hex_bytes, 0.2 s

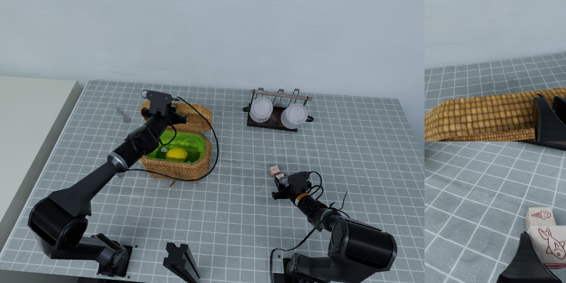R 264 844 377, -27 53 80, 95 1 31, 32. L -132 625 544, 21 42 88, 97 1 -23, 10. Camera 911, 0 84 54, 100 -1 0

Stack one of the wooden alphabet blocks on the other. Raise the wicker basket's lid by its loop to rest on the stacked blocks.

8938518D38167F67DEFFF7FA800803800800800FFF
